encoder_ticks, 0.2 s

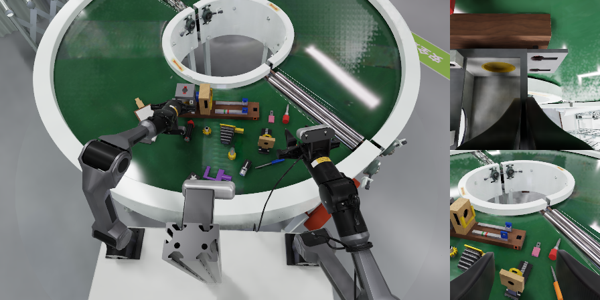R joints 16 42 -42 -1 27 1, 254 -227 293, 91 23 -35, 25 -97 2, 53. L joints -22 111 -68 86 16 81, 499 165 87, 80 -2 -60, 1 100 -1, 6. Camera -145 -39 921, 47 1 -88, 4 -100 1
2233,2520,1569,2035,2360,2058,53,1803,3308,1272,3029,2233,2967,6

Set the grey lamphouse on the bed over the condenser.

2233,2520,1569,2035,2360,2058,54,1798,3311,1276,3054,2235,2942,0
